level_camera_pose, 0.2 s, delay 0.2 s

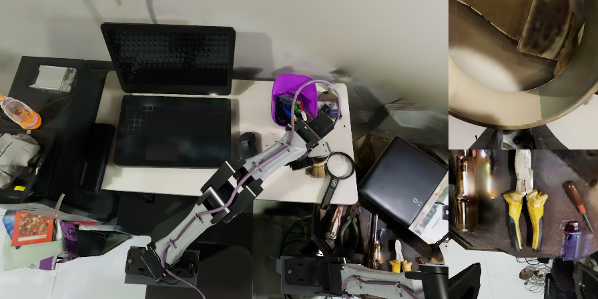R 595 853 -80, -1 100 0, 100 1 -7, 72. L 247 872 273, 21 98 5, 24 0 -97, 21. Camera 1003, 1 94 33, 100 -1 0
R649713230499600500600501493072 L562718318521598505524500403021

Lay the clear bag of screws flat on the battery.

L560720318519598503524498403009
